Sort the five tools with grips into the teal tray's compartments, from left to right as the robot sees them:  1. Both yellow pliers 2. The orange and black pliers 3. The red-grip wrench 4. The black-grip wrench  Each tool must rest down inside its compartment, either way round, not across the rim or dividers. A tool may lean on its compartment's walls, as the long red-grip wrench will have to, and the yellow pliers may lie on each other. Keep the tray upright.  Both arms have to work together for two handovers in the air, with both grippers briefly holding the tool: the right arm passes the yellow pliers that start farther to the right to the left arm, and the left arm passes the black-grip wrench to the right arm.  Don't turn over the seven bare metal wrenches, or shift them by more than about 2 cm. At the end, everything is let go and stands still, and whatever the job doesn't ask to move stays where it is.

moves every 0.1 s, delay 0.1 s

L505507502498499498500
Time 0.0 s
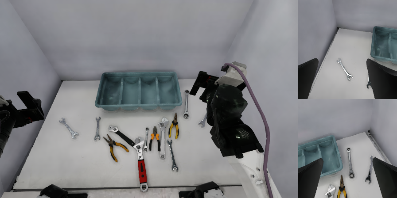C551 R557600350524508597596512475093 L399592321471512595596507528093

L509513503496497497500
L517525506493494494460
L521535508490491492460
L517536508490489492466
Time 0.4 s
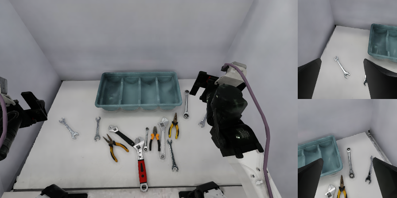C551 R557600350524508597596512475093 L404595322473517595596505527068

L515538506489487492492
L514538504489486491495
L517538503489486490500
L511526501493488492500
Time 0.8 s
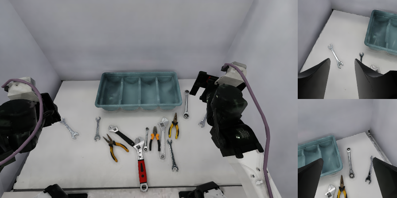C551 R557600350524508597596512475093 L412608326468531589594503533047

L510523501494488491500
L511523500495487490500
L516525501494487489500
L513519501496489492500
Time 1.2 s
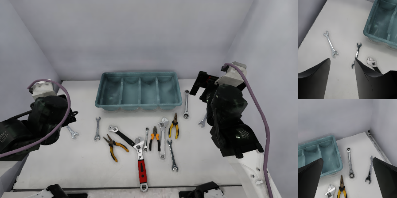C551 R557600350524508597596512475093 L418618328463544582591502541047

L513522502494489492500
L514522501494489491500
L520526503492488489500
L516522502494491491500
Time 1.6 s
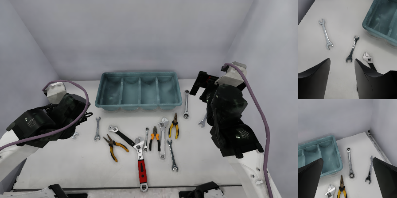C551 R557600350524508597596512475093 L424627330459553574587499549047

L518524501493491491500
L519524501493491490500
L524529503491490489500
L519524502492493492500
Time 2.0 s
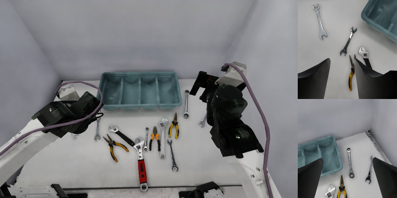C551 R557600350524508597596512475093 L430636333457562566583497556047

L519525501492492492500
L520524501492492491500
L524529504490490490500
L519523502492493492500
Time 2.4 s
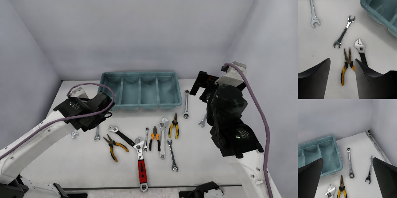C551 R557600350524508597596512475093 L437645334458571557578497562047

L519524502491492492500
L520524502491491491500
L524529505490490490500
L518524503491492493500
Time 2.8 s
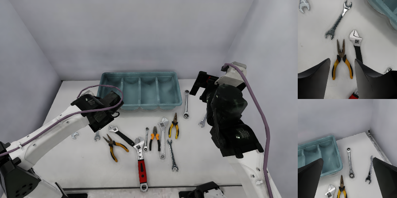C551 R557600350524508597596512475093 L444654336460579547574497567047

L517525502491491492500
L518523505492490490500
L522528508490489489500
L516523507492491492500
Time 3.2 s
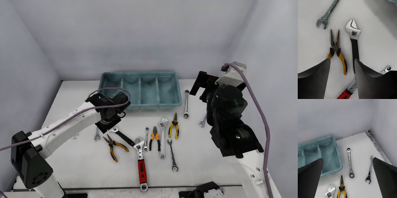C551 R557600350524508597596512475093 L451664337463586536569500572047

L517524507493492492500
L516521507494492492500
L516520508495492492500
L512521509496493494500
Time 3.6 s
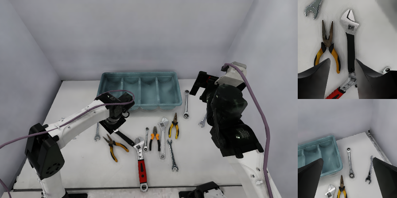C551 R557600350524508597596512475093 L456673339467591526565502576047

L507519508497495496500
L504514507499496497500
L501508505500497498500
L497508504
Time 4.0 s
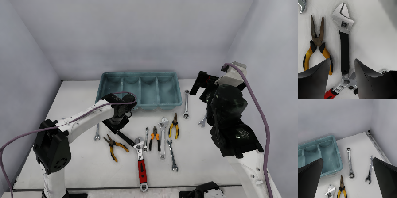C551 R557600350524508597596512475093 L459679341470593523562501578047

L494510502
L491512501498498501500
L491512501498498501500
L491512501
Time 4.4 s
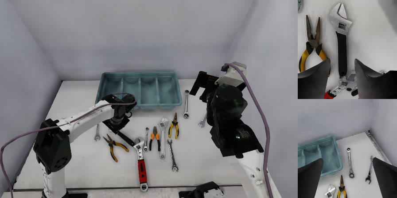C551 R557600350524508597596512475093 L459681342471593523562500579047

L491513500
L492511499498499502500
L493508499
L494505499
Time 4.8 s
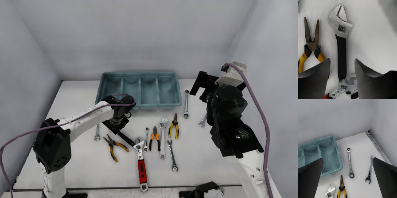C551 R557600350524508597596512475093 L459683342471593523561499579047

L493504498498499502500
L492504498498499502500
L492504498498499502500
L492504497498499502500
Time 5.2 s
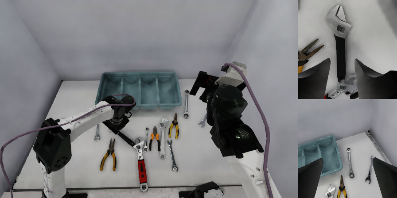C551 R557600350524508597596512475093 L459683343472593524561498579047

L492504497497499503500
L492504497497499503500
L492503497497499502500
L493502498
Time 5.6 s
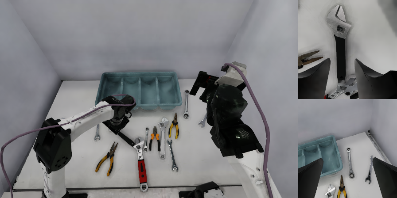C551 R557600350524508597596512475093 L459684343471593524561499579047

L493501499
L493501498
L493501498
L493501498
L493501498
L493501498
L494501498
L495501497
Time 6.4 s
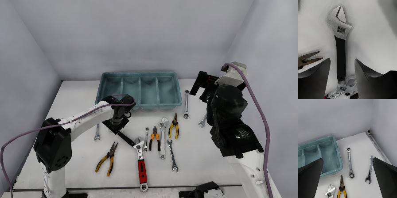C551 R557600350524508597596512475093 L458684343471593523560499580047

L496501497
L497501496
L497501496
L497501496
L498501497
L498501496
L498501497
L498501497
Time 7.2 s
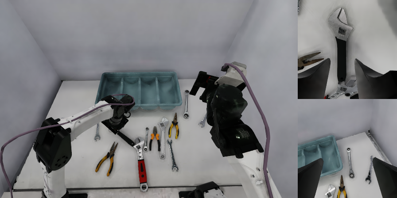C551 R557600350524508597596512475093 L458684343471593523560499580047

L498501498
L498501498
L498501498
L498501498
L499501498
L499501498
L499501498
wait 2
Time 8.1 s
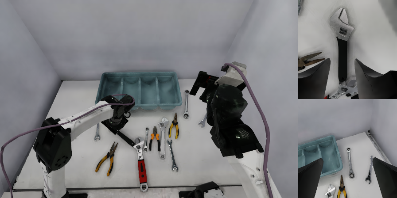C551 R557600350524508597596512475093 L458684342470593522560500580047

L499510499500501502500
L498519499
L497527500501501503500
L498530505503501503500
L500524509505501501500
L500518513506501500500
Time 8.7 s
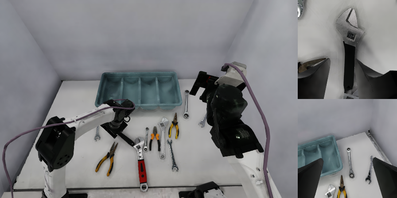C551 R557600350524508597596512475093 L455692340467593518560506580047

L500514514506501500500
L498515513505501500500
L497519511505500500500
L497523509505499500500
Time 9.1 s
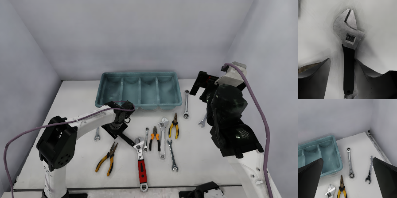C551 R557600350524508597596512475093 L455694340468593519562505578047

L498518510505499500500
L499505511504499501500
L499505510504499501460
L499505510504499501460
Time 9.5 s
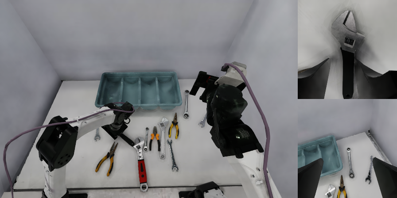C551 R557600350524508597596512475093 L455696341469593521562503579041

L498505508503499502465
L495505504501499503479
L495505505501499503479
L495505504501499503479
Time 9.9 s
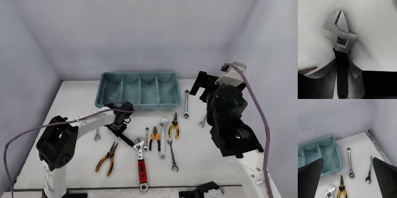C551 R557600350524508597596512475093 L456696342470593522562501579021

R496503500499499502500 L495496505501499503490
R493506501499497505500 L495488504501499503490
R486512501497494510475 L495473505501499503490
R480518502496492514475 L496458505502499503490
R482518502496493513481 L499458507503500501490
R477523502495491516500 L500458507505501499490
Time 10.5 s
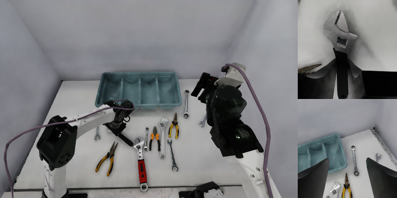C551 R555602350520511597596519479069 L455692342468593520561504579021

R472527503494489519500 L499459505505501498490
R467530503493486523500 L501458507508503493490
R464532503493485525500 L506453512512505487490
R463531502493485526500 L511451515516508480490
